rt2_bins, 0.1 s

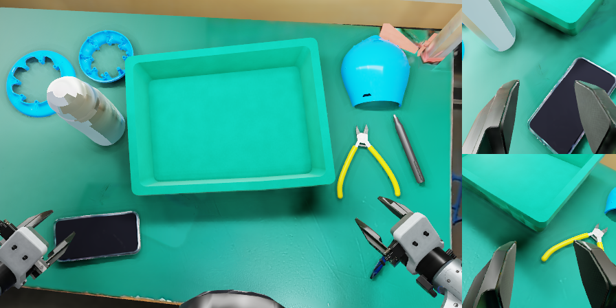R 214 -191 141, 64 61 -47, 69 -72 2, 45. L 168 316 139, 65 -42 -64, -67 -70 -23, 45. Camera 156 2 865, 20 5 -98, 5 -100 -4

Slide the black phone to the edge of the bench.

0 127 132 126 126 129 132 116 129 129 127 133 131 124 114
